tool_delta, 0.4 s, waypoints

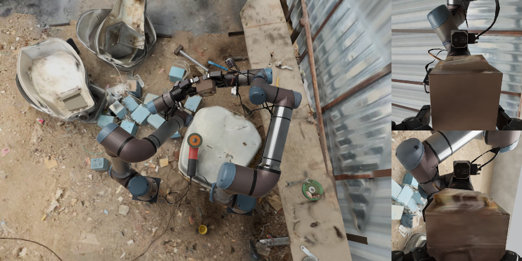R 52 1072 601, -93 35 13, -36 -93 -6, 76. L 32 1078 599, 87 -36 33, 35 93 10, 88. Camera 1615, 0 95 30, 100 0 0

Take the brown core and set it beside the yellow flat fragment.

R500500500500500500460 L500500502500500500459
